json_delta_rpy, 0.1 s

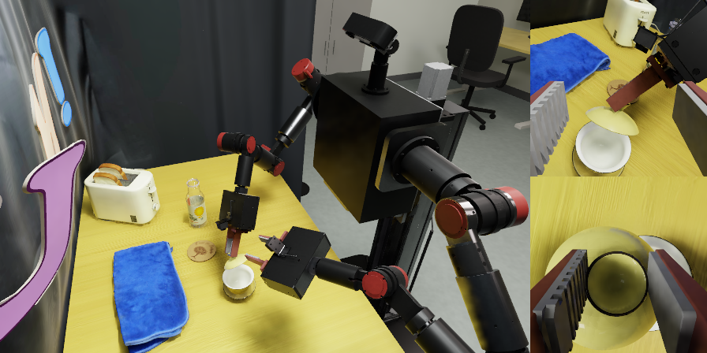R 447 51 150, 33 50 -80, 25 -87 -44, 27. L 403 155 247, 52 -79 -31, -75 -60 27, 50. Base. Head 0 57. Camera 562 709 847, -25 -79 -56, -95 30 0

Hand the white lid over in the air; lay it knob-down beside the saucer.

{"right": {"position": {"x": 1.9, "y": -3.2, "z": 3.7}, "rotation": {"roll": 5.0, "pitch": 2.8, "yaw": -2.5}, "grip": 0.31}, "left": {"position": {"x": 1.2, "y": -4.4, "z": -4.3}, "rotation": {"roll": 0.5, "pitch": 0.3, "yaw": 1.1}, "grip": 0.72}}
